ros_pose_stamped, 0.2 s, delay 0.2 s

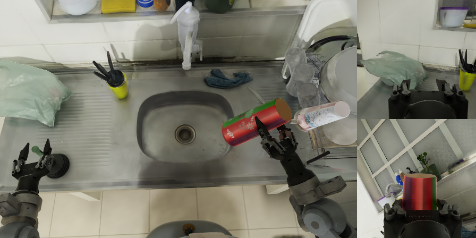R 390 -193 310, 91 39 15, 41 -77 -49, 73. L 371 476 206, 94 14 -30, 16 -99 5, 60. Camera 100 56 955, 41 -1 -91, -4 -100 0
right_pose: {position: {x: 0.3903, y: -0.1927, z: 0.3100}, orientation: {x: -0.650, y: 0.037, z: -0.680, w: 0.338}}
right_gripper: {position: 0.0731}
left_pose: {position: {x: 0.3709, y: 0.4760, z: 0.2064}, orientation: {x: -0.802, y: -0.082, z: -0.592, w: 0.027}}
left_gripper: {position: 0.0597}

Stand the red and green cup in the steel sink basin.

right_pose: {position: {x: 0.4046, y: -0.1658, z: 0.2919}, orientation: {x: -0.653, y: 0.090, z: -0.656, w: 0.368}}
right_gripper: {position: 0.0619}
left_pose: {position: {x: 0.3866, y: 0.4160, z: 0.2151}, orientation: {x: -0.802, y: -0.121, z: -0.583, w: -0.045}}
left_gripper: {position: 0.0708}
